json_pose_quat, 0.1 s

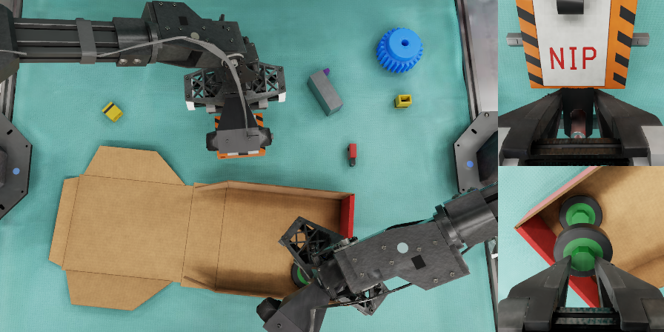R -162 -114 103, 0 0 -100, 65 76 0, 21. L 101 13 74, -3 -5 -100, -8 100 -5, 28. Camera -160 13 786, 22 -2 -98, -1 -100 2
{"right": {"position": [-0.162, -0.114, 0.103], "rotation": [0.000, -0.347, -0.938, 0.002], "gripper": 0.021}, "left": {"position": [0.101, 0.013, 0.074], "rotation": [0.018, 0.038, -0.999, 0.024], "gripper": 0.028}}

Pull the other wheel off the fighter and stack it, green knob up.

{"right": {"position": [-0.164, -0.115, 0.096], "rotation": [-0.006, -0.340, -0.940, 0.003], "gripper": 0.000}, "left": {"position": [0.107, 0.005, 0.062], "rotation": [0.032, 0.024, -0.999, 0.027], "gripper": 0.000}}
